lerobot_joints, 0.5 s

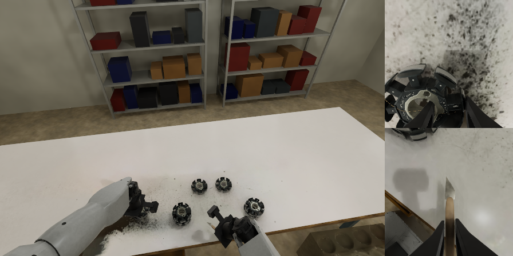R joints 4 -5 18 88 30 -45 40, 489 -29 53, 34 37 -86, 71 -70 -2, 12. L joints 34 40 -59 -64 -29 11 65, 572 334 36, -3 2 -100, -99 13 3, 33. Torso joints -65. Base. Camera 157 55 912, 76 2 -65, 0 -100 -3
{"right_j1.pos": 4.3, "right_j2.pos": -4.9, "right_j3.pos": 18.2, "right_j4.pos": 88.4, "right_j5.pos": 30.1, "right_j6.pos": -44.9, "right_j7.pos": 39.8, "right_grip.pos": 13, "left_j1.pos": 33.9, "left_j2.pos": 40.3, "left_j3.pos": -59.1, "left_j4.pos": -63.6, "left_j5.pos": -28.8, "left_j6.pos": 11.3, "left_j7.pos": 65.0, "left_grip.pos": 37, "t1.pos": -65.0, "forward.pos": 0.0, "left.pos": 0.0, "turn_left.pos": 0.0}

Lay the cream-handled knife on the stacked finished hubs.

{"right_j1.pos": 1.5, "right_j2.pos": -8.8, "right_j3.pos": 13.2, "right_j4.pos": 90.5, "right_j5.pos": 32.4, "right_j6.pos": -45.2, "right_j7.pos": 48.5, "right_grip.pos": 0, "left_j1.pos": 39.1, "left_j2.pos": 30.1, "left_j3.pos": -59.3, "left_j4.pos": -57.5, "left_j5.pos": -30.4, "left_j6.pos": 17.5, "left_j7.pos": 65.6, "left_grip.pos": 20, "t1.pos": -65.0, "forward.pos": 0.0, "left.pos": 0.0, "turn_left.pos": 0.0}
